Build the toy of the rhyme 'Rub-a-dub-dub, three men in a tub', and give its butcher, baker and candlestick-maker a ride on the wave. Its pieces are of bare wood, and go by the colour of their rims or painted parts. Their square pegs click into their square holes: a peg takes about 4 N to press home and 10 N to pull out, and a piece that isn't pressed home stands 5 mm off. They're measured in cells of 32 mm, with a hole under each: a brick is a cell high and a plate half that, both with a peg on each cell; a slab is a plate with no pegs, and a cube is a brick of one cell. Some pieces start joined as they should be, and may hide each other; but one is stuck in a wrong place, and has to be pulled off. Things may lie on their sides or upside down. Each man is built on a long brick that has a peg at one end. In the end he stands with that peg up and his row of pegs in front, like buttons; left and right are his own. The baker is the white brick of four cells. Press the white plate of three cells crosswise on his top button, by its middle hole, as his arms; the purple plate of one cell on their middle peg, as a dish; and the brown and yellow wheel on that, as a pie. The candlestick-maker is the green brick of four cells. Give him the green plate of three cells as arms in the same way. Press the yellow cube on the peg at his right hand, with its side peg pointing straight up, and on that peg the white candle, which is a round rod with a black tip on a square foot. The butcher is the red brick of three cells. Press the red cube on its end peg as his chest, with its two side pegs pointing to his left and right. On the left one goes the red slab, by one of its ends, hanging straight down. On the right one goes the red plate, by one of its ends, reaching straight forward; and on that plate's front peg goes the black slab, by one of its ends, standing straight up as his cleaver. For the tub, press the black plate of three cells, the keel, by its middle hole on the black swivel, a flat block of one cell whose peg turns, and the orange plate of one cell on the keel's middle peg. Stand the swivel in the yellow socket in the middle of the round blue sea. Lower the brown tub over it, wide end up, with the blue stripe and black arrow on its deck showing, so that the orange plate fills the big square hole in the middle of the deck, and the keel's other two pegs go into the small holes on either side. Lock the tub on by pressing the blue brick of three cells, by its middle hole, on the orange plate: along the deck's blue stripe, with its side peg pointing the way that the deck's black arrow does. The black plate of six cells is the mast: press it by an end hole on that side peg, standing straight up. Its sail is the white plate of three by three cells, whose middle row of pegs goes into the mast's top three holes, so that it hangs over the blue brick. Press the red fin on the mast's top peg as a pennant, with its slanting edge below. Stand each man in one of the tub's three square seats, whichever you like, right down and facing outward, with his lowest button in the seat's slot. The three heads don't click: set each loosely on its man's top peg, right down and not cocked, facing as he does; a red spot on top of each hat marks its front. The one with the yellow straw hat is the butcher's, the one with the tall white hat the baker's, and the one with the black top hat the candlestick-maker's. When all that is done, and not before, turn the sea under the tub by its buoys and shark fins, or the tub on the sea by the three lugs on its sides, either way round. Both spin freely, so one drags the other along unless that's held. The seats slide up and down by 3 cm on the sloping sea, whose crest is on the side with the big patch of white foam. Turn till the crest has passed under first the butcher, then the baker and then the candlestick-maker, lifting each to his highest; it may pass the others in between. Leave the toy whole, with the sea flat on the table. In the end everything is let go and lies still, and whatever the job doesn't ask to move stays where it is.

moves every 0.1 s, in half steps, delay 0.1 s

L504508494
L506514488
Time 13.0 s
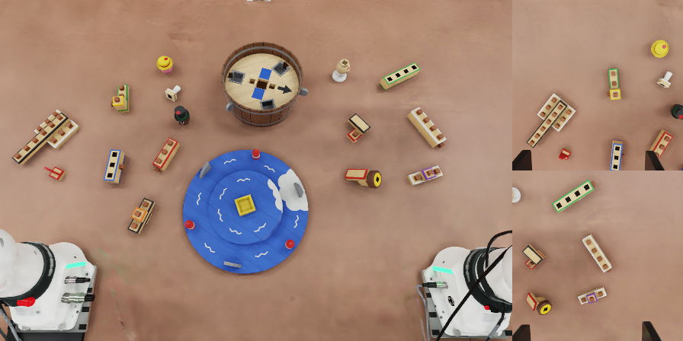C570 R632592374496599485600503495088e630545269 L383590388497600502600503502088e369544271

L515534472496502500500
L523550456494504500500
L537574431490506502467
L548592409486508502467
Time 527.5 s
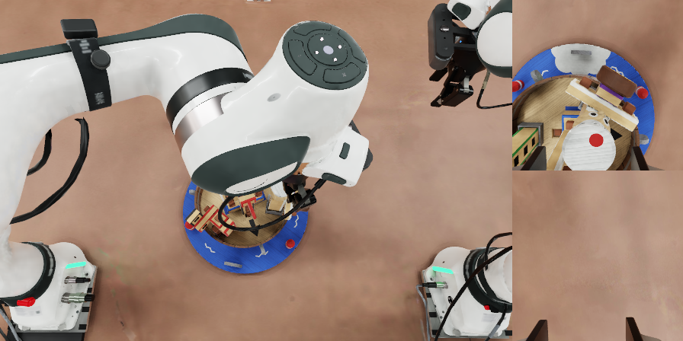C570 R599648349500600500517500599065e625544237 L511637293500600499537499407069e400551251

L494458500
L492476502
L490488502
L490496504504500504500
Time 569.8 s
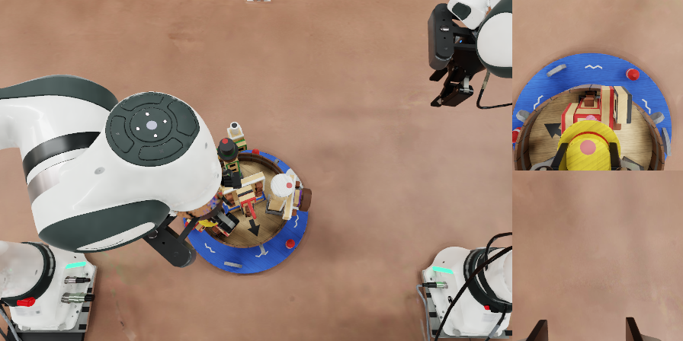C570 R599648349500600500517500599065e625544237 L475645281497600500423498563035e368545239

L518512502498502494490
L520506502498500494490
L520502506498498494490
L520502506498498494490
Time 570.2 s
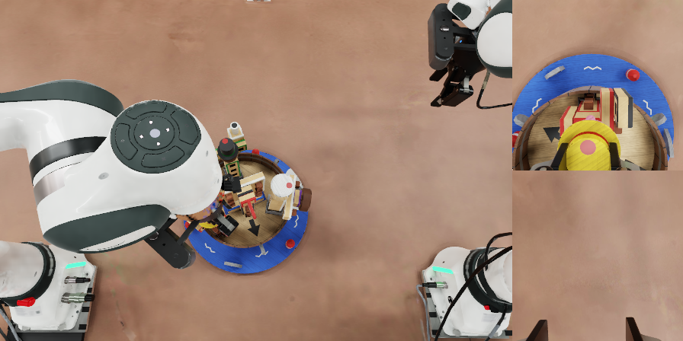C570 R599648349500600500517500599065e625544237 L475647281497600500424498565035e368544241

L520500506498498494490
L516502504
L512502502
L508500500
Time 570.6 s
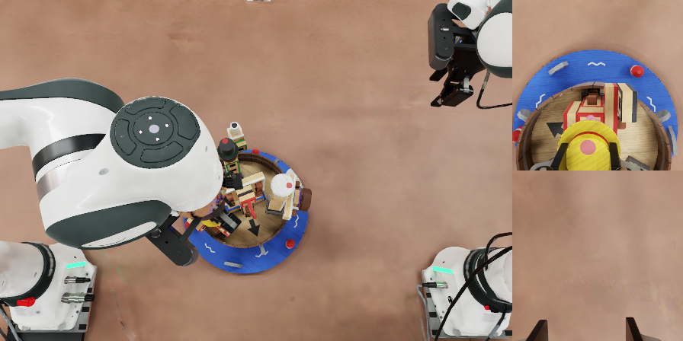C570 R599648349500600500517500599065e625544237 L477647282499600500423500564035e368544242

L504498500
L502496500
L502494500
L502494500
L500496500
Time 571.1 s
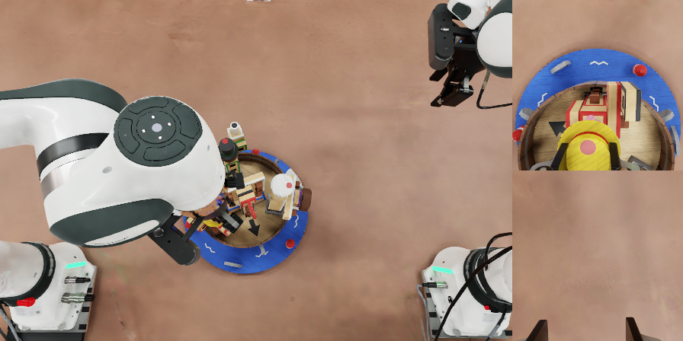C570 R599648349500600500517500599065e625544237 L477647282500600499423500564035e369544243

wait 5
L496506500
L496512500
L496514500
L496516500
L496516500
L496514500
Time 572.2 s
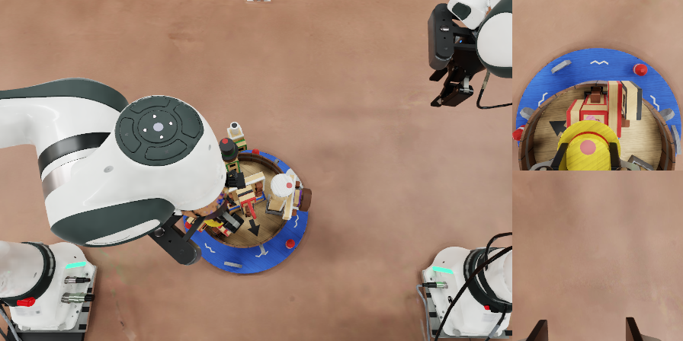C570 R599648349500600500517500599065e625544237 L478648282500600499423500564035e369544244

L496514500
L496512500
L498512500e494498510
L498512500e494498512
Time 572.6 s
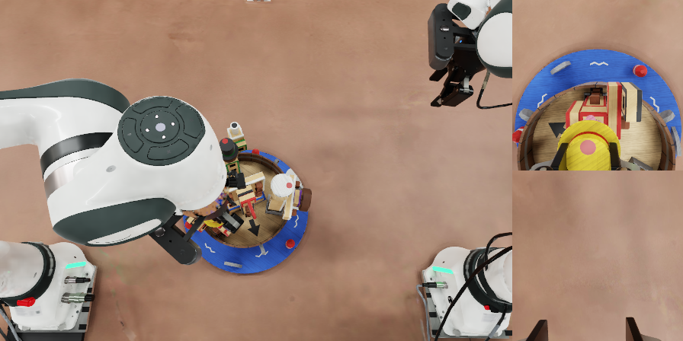C570 R599648349500600500517500599065e625544237 L477648282499600499423500564035e369544244

L498512500
L500512500
L500510502
L500506502
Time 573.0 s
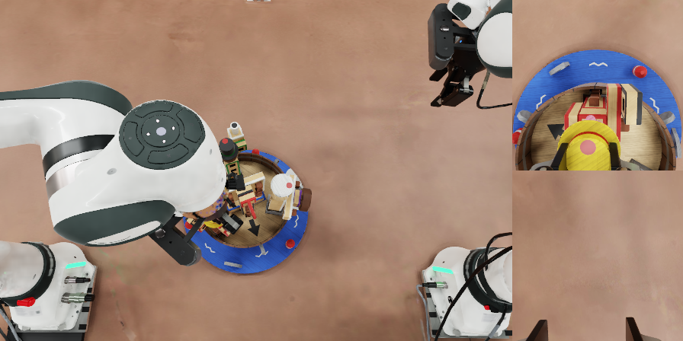C570 R599648349500600500517500599065e625544237 L477650281499600499423500564035e369544245

hold
L500500500
L500500500
L500502500
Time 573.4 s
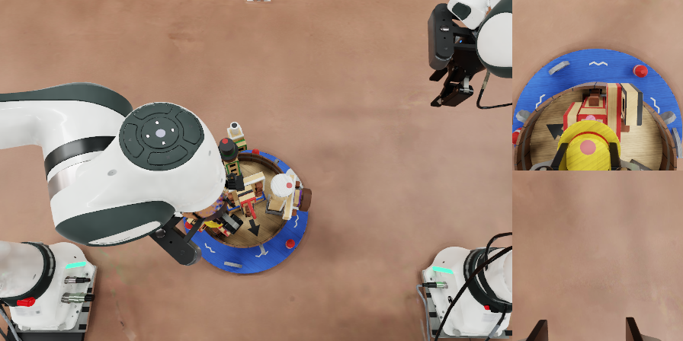C570 R599648349500600500517500599065e625544237 L477650281500600499423500564035e369544246

hold
L500504500e496498512
L500508500e496498514
L500510500
L502512498
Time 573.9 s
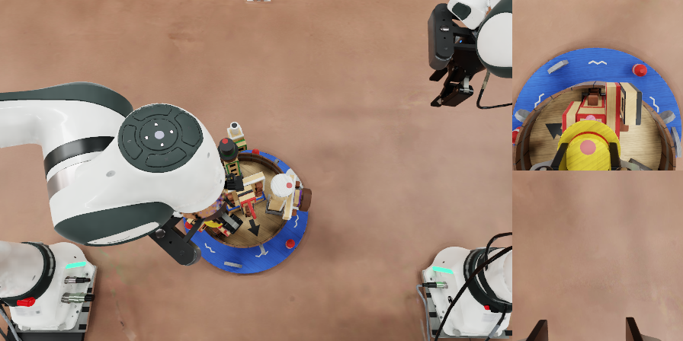C570 R599648349500600500517500599065e625544237 L477651282500600500423500564035e369544247

L502512500
L502510500
L500508500
L498510498
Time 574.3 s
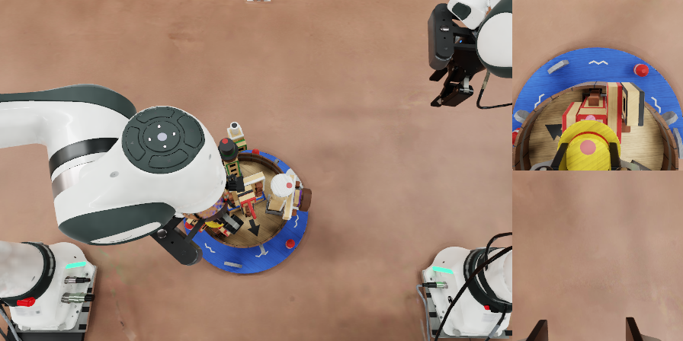C570 R599648349500600500517500599065e625544237 L477652282500600500423500564035e369544248

L498510498
L498506498
L500504498
hold
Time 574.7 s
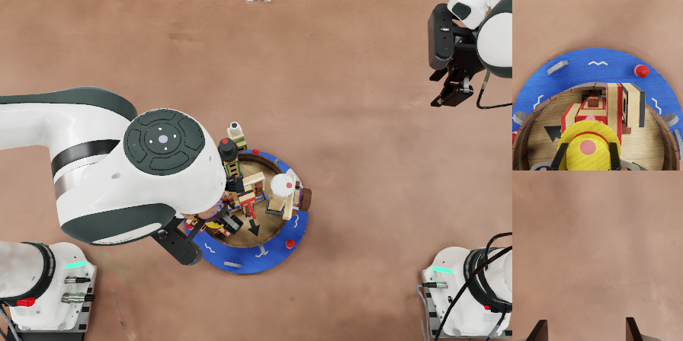C570 R599648349500600500517500599065e625544237 L477653282500600499423500564035e370544248

hold
L500500500
L498498500
L498498500500500500524
L498498500500500500524
L498498500500500500524
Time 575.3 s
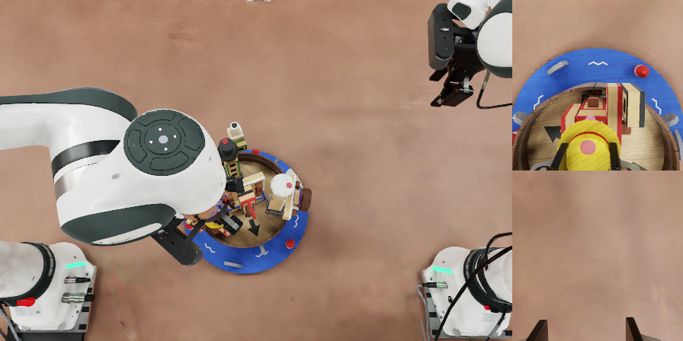C570 R599648349500600500517500599065e625544237 L477653282500600499423500564038e370544248

L498498498500500500518
L498498500500500500505
hold
hold
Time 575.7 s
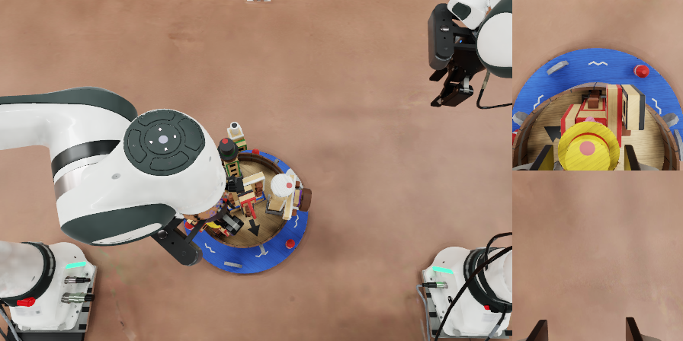C570 R599648349500600500517500599065e625544237 L477653282500600499423500564059e369544248

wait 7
L498490500
L498484500
L498474500
L498464500
L498448500
L498436500
L496438500
L496446500
